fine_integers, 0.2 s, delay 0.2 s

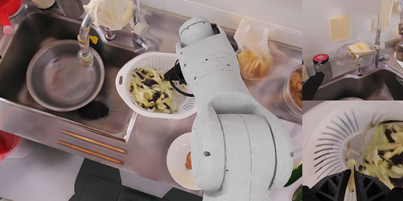R 488 -39 135, 1 0 -100, -56 83 0, 9. L 365 499 281, 83 -49 -26, -51 -86 -1, 82. Camera 173 -25 937, 27 9 -96, 31 -95 0
48786,-3934,13516,-9162,29946,-12,929,36473,49929,28059,21894,-6049,16769,8220

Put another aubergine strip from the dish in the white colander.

46282,-4078,3468,-9062,30116,65,708,36473,49929,28059,21894,-6049,16769,8220
